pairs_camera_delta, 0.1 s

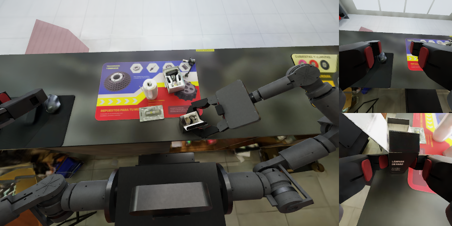R 113 58 688, -71 39 58, -22 -91 34, 28. L -517 -59 472, -5 -53 85, 100 -3 4, 106. Base. Camera 704, 2 -36 -93

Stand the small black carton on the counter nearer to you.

R: position x=-1 y=+0 z=+0 rotation rx=-0.2 ry=+0.1 rz=+0.3 grip=+26 | L: position x=+0 y=+0 z=+0 rotation rx=+0.0 ry=-0.1 rz=+0.0
